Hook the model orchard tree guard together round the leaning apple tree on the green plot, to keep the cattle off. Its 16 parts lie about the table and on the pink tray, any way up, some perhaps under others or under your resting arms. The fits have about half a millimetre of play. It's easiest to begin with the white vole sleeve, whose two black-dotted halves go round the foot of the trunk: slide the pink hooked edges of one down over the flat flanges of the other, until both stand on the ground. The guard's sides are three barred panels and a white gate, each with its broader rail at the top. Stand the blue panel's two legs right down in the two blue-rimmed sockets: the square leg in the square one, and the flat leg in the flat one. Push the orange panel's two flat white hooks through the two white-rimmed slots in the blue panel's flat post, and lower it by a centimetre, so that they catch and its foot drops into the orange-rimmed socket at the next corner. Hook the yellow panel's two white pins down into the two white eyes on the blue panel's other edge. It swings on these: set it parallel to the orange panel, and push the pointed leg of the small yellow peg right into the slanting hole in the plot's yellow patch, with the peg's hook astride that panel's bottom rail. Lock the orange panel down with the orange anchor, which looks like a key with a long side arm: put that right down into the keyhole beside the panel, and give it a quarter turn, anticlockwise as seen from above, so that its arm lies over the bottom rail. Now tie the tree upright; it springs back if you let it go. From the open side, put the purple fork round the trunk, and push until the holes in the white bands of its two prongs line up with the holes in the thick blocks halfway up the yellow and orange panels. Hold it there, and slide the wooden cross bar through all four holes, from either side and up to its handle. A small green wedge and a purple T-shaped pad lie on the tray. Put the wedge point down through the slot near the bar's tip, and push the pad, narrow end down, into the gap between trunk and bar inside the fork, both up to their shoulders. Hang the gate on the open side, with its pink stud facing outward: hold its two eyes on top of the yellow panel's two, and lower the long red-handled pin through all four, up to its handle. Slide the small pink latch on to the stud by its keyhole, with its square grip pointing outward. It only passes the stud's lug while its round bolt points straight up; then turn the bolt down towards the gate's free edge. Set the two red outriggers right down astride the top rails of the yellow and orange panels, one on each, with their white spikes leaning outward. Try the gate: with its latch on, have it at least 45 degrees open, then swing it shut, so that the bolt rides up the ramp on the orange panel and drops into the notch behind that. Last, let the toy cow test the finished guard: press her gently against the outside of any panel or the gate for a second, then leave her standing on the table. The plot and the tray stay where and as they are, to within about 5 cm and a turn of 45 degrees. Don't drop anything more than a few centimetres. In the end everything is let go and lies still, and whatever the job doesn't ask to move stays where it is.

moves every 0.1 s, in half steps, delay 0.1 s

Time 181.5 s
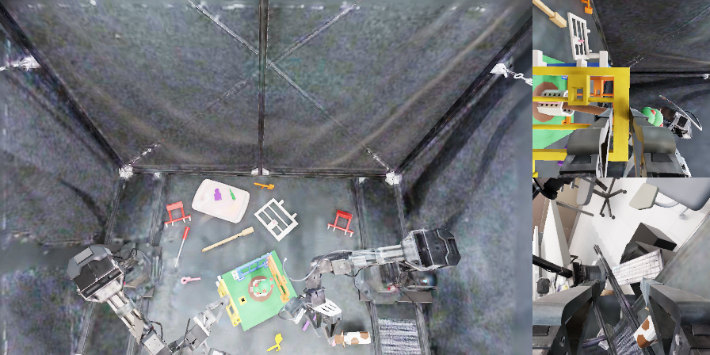C563 R554759241512551415546421459040 L483754274570515569513401508018

R499502491503494500500 L510500503511504487490
R496502501 L512504506509504489490
R496500501 L514506510507502490490
R496500501 L515508511507502490490
R496498501 L517508513507502490490
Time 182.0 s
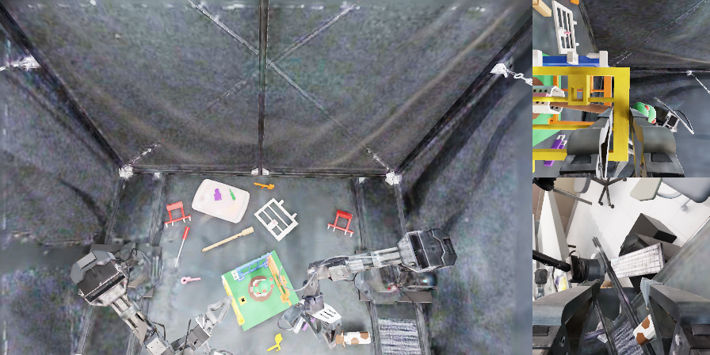C563 R555759240515553416546421459040 L485755274573507568506400505018

R496498501 L514508512506502491490
R496500501 L513506511506502491490
R496498501 L507504507505502494490
R496500501 L502504506
R496498501 L500504507
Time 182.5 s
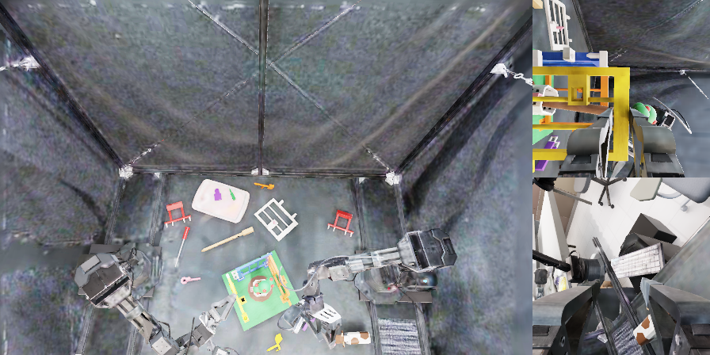C563 R555759240515553416546421459040 L488756275574502567501400503018

R496498501 L502502506
R496498501 L502502506
R496498501 L499502506
R496500501 L499502506
R496500501 L499502506
L499502506
L501504504
L501500504
hold
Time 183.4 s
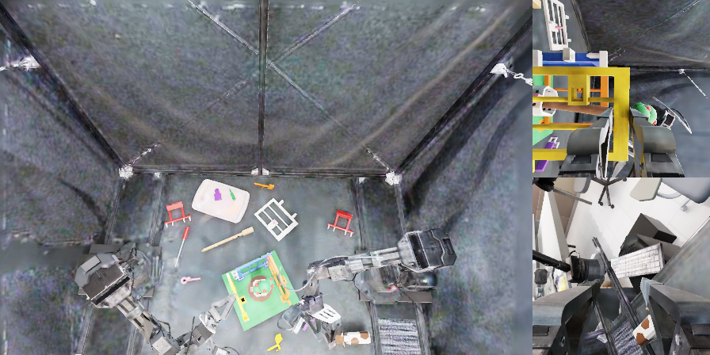C563 R555759240515553416547421459040 L488756276575501567500400502018

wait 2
L503502505
L507504510
L509506509
L510506510
L513508508
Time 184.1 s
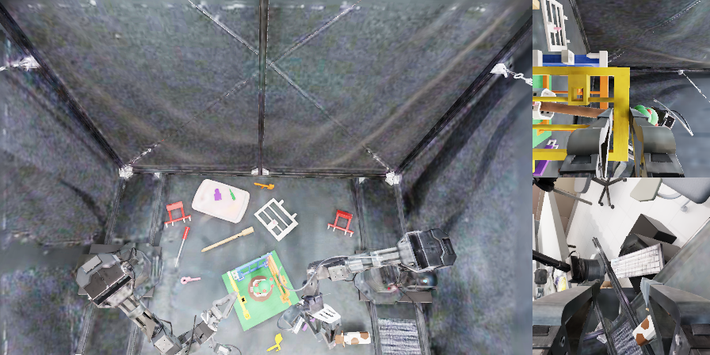C563 R554759240515552416547421459040 L489756277574501567500400501018

L510508507
L512508506
L510506507
L510506507
L507508503
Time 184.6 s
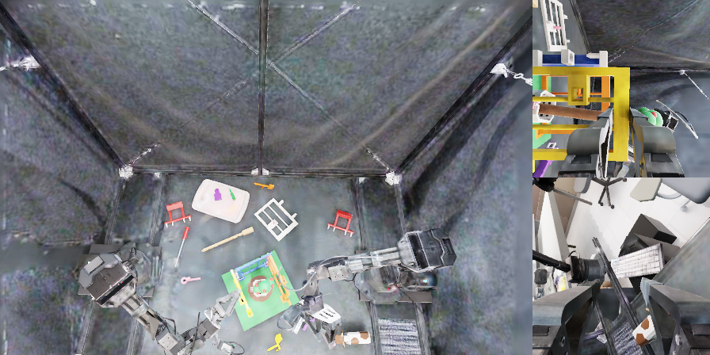C563 R554759240515552416547421459040 L491758279574501567500400501018

L503512500
L502512499
L502512499
L502510499
L500510500
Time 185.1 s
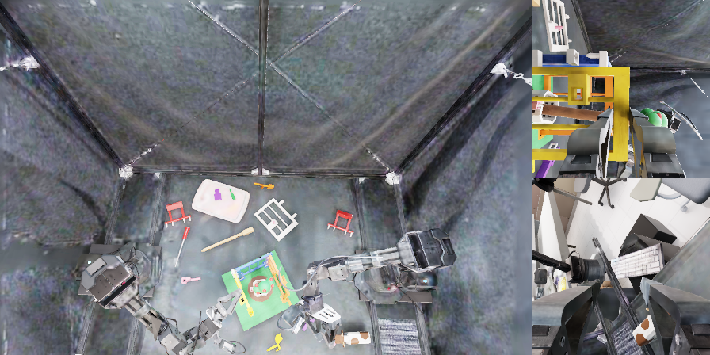C563 R554759240515552416547421459040 L492760279574501567500400501018

L500508500
hold
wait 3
L500504500
L500508500
L500512500
